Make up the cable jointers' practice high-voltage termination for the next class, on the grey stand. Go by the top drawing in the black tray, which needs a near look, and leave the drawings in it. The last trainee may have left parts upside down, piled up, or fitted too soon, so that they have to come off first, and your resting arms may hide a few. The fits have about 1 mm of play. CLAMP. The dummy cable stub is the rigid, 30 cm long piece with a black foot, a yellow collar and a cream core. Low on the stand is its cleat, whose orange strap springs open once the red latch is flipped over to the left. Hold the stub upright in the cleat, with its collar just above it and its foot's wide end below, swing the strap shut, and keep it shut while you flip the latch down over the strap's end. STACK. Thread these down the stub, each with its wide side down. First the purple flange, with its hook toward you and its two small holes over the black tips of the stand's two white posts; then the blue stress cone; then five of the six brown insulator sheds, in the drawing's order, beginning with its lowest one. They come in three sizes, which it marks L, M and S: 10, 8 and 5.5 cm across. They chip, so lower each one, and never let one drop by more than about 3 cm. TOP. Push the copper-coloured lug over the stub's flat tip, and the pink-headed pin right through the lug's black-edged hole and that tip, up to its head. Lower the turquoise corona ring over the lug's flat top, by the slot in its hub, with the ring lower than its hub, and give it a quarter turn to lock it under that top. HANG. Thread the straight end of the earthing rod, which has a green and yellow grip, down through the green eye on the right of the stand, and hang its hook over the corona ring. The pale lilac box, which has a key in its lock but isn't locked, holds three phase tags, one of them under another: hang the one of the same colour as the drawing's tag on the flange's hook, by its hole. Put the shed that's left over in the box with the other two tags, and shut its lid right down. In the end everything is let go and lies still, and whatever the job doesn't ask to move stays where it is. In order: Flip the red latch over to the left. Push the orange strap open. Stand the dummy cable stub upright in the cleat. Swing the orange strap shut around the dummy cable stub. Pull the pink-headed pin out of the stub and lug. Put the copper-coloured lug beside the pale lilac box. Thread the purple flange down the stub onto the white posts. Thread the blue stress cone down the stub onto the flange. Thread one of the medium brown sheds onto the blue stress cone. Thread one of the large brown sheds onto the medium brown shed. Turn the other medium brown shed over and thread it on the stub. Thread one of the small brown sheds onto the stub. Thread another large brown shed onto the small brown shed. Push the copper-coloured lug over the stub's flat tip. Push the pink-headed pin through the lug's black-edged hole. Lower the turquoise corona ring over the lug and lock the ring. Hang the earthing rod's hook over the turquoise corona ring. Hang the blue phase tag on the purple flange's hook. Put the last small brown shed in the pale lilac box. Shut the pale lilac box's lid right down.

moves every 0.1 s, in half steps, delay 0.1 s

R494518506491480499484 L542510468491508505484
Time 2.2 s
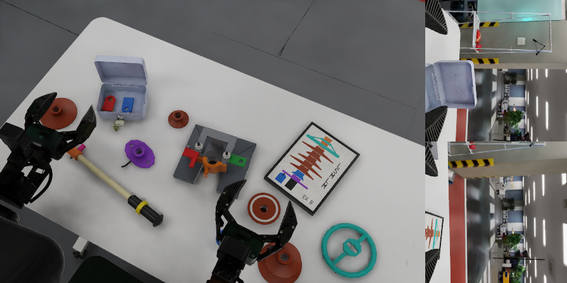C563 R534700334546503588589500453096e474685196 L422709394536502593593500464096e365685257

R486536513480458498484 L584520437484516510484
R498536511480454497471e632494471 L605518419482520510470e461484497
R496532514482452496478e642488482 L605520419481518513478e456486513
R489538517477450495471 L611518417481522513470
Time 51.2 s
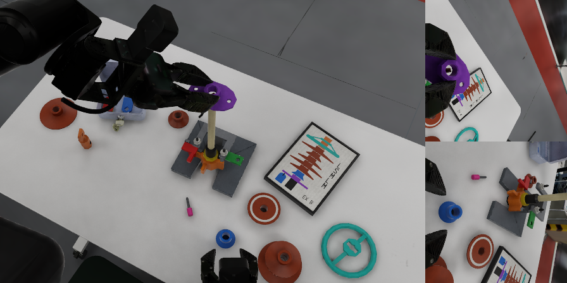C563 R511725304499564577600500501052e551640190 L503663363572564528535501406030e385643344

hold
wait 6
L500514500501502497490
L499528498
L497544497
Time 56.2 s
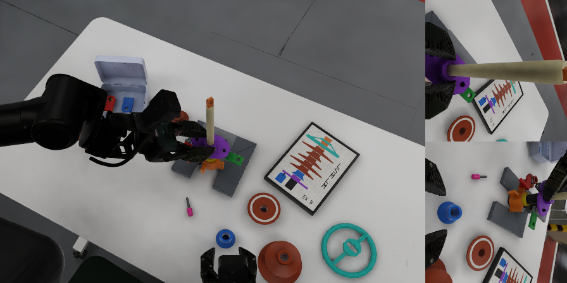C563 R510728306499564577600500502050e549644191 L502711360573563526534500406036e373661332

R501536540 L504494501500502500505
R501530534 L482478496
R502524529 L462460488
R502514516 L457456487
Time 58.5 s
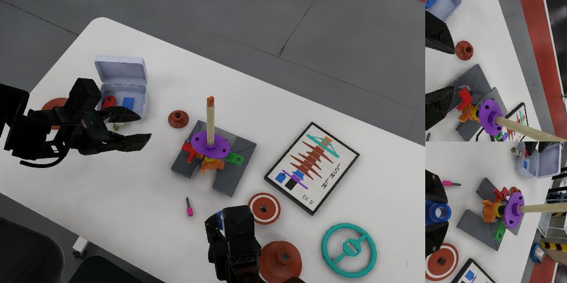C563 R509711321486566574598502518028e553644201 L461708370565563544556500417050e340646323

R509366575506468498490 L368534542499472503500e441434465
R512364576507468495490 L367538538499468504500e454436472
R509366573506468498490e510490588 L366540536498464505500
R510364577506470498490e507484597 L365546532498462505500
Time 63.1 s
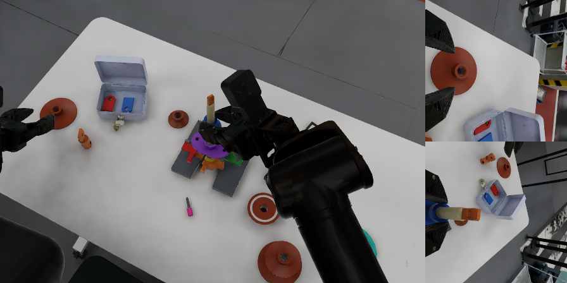C563 R500689362450565558575498566027e551644245 L394727389519564574597501475051e325627315

R499566498
R498544501
R499530498e489520500
R498512501e492514501
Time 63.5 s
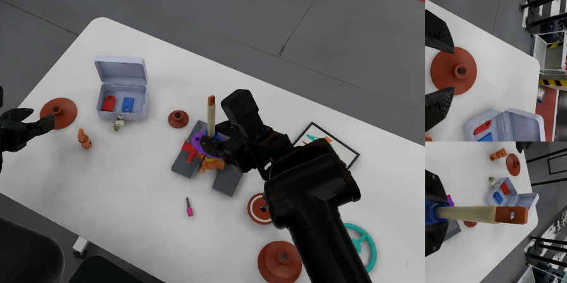C563 R500701361451566557575499566027e549648244 L394727389519564574597501475051e325627315

hold
hold
hold
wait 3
R500500500500500500516
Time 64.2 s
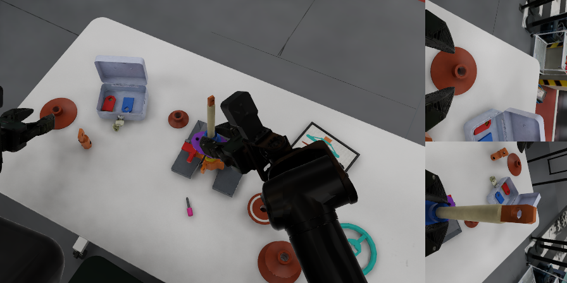C563 R500702362450566557575499566027e548650243 L394727389519564574597501475051e325627315

R500500500500500500516
R500500500500500500513
R500500500500500500506
hold
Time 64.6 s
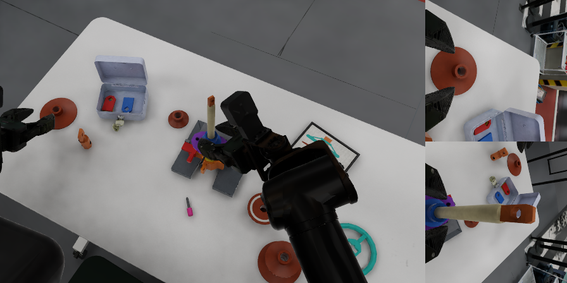C563 R500702362450565557575499566041e548649243 L394727389519564574597501475051e325627315

hold
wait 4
R518478479
R536458458500502500500
R555466432502516499500
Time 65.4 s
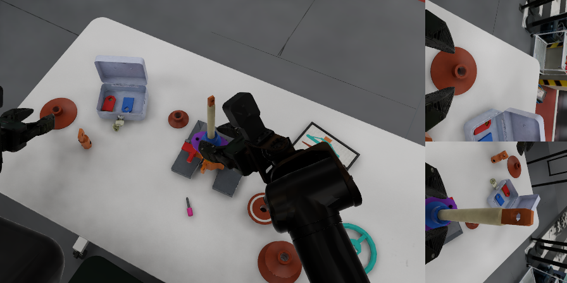C563 R502699359450566557575500566042e550648240 L394727389519564574597501475051e325627315

R554488413500528500500
R553520392498536501500
R554530388500542500500
R552540382498544501507
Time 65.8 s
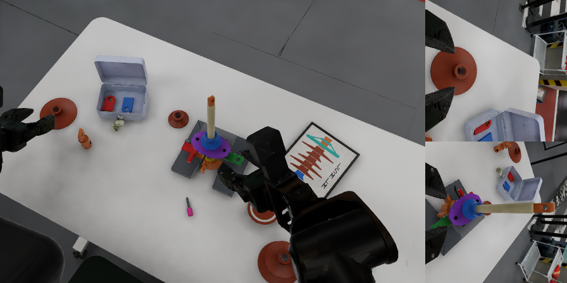C563 R514697341465565568588499547042e555644218 L394727389519564574597501475051e325627315

R549540381498544501507
R551544378498544501507e496418387
R550546377496544501500e496396415
R547548375496544501505
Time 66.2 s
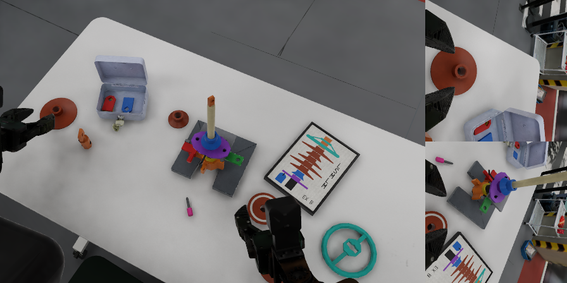C563 R527704319490563577599499514049e555631194 L394727389519564574597501475051e325627315

R547550373496544501500
R540556374492542503505
R539552381492540503500
R518530430495522504500
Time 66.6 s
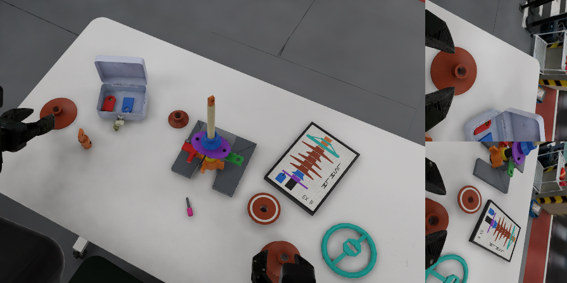C563 R538711297515562577598499481054e555613188 L394727389519564574597501475051e325627315

R500518470495504504500
hold
R501502496
R501502496
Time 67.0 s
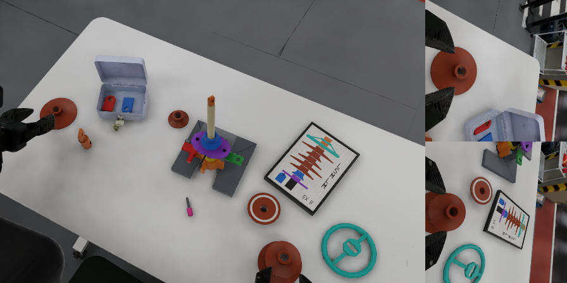C563 R539714291518564575597500476055e555612188 L394727389519564574597501475051e325627315

R501502496
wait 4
R502520518500502500495
R504540537500502500495
R508538546504500499494
R510530545
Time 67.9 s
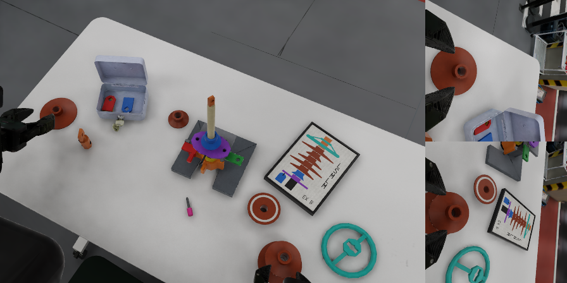C563 R539720294519565574597500475051e554620187 L394727389519564574597501475051e325627315

R511526538
R511518537
R508506523
R504498511
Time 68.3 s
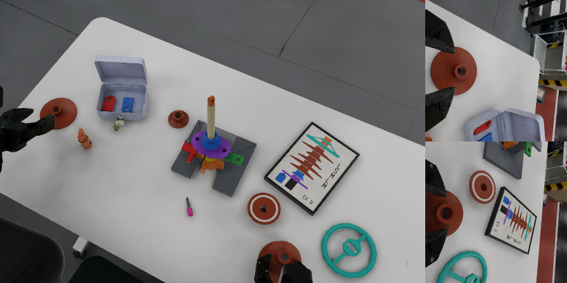C563 R541725300519565574597500475049e553630187 L394727389519564574597501475051e325627315

R505496507500500500468
R503496508500500500468
R503494508502500499476
R499496504502500499488
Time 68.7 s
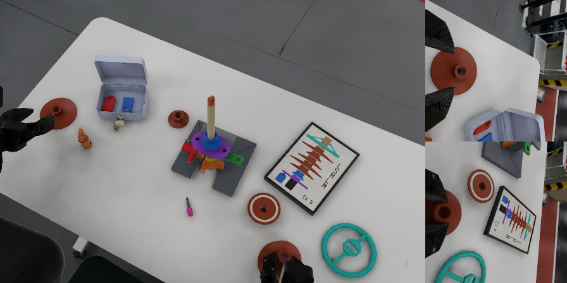C563 R541725301519565574597500475030e553631187 L394727389519564574597501475051e325627315

R501498502500500500488
R500500500500500500488
hold
hold
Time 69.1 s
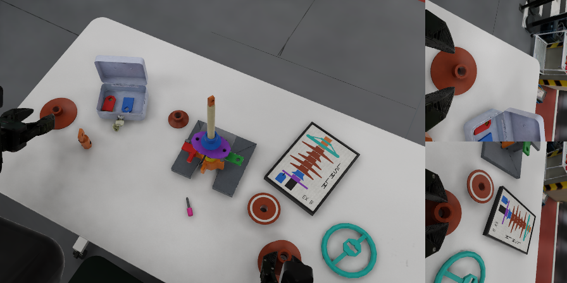C563 R541725301519564574597500475030e553630188 L394727389519564574597501475051e325627315

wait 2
R499464503
R498428505500496500490
R487400530501484497490
R474394547501474497490
R465390569504462499490
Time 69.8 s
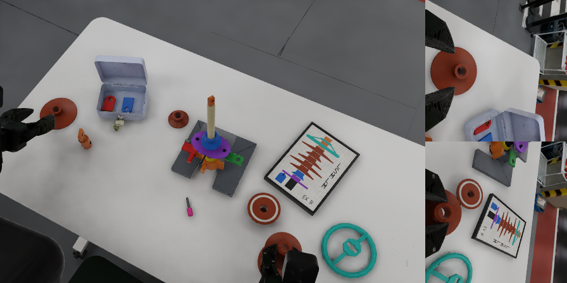C563 R538712304513565575598500482030e555621189 L394727389519564574597501475051e325627315

R461392582504456499490
R463388587503456497490
R464386591506456498490
R465382595508456499490
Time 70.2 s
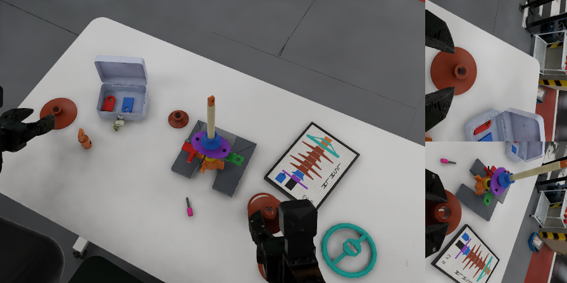C563 R528693318488567574599501516030e556623194 L394727389519564574597501475051e325627315

R465382593508456497490
R461380594506456500490
R457386589504456501490
R460396584504458499490
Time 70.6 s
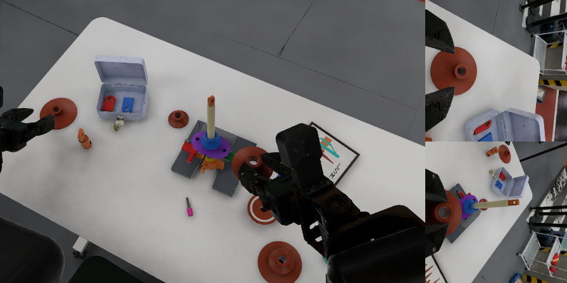C563 R519671335463565566588501548030e558636215 L394727389519564574597501475051e325627315

R459404578504460499490
R477446544501478497490
R496482514
hold
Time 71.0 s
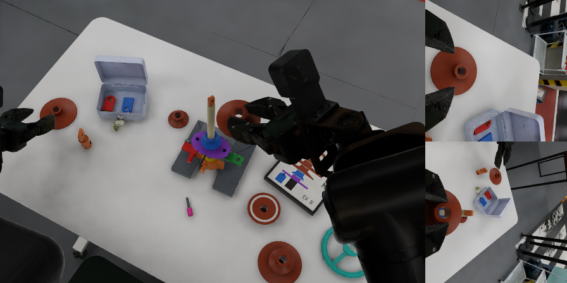C563 R513656347450564558575499566030e558632234 L394727389519564574597501475051e325627315

hold
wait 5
R480500526
R458500551
R441498561
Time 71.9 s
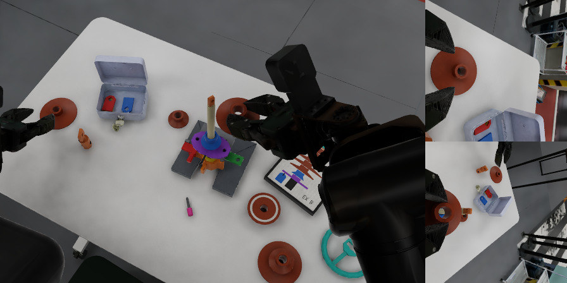C563 R511656350451565558576499565030e557632238 L394727389519564574597501475051e325627315

R444498564
R459506546
R475516526498500501490
R491522512
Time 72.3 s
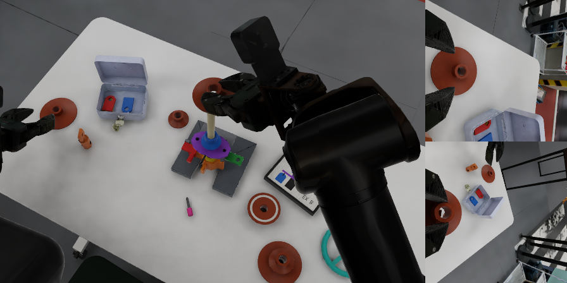C563 R502657360450565558575500566030e552633250 L394727389519564574597501475051e325627315

R494524502
R498524501
R500524500
R500514500
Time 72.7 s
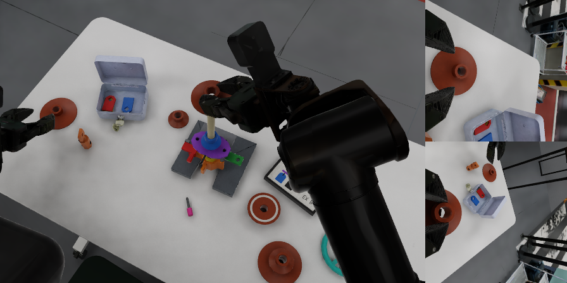C563 R501662361450565557576500566030e551635251 L394727389519564574597501475051e325627315

R499508498
hold
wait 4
R500512500
R500524500
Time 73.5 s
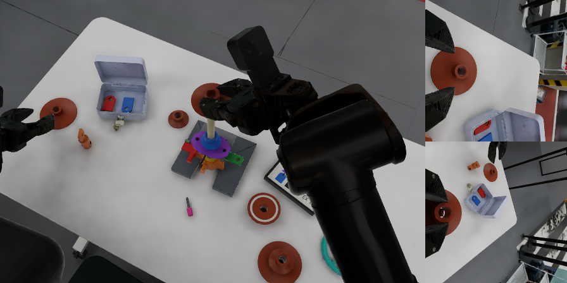C563 R501663361450565557576500566030e551636250 L394727389519564574597501475051e325627315

R499538498
R499542498
R499562498
R499582498
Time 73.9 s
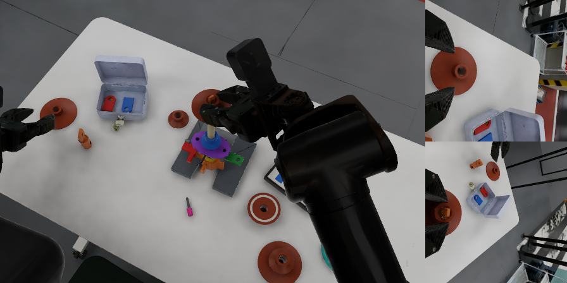C563 R501670362450565558575500566030e551639248 L394727389519564574597501475051e325627315

R501596496
R502596495
R503582497
R503570497e487536488
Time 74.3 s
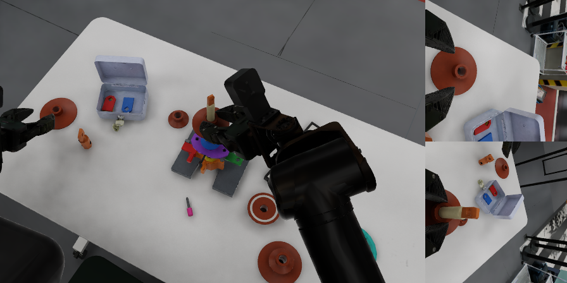C563 R501687361450565558575500566030e550646244 L394727389519564574597501475051e325627315

R501548497e488528491
R500532500
R499512503
R500506500
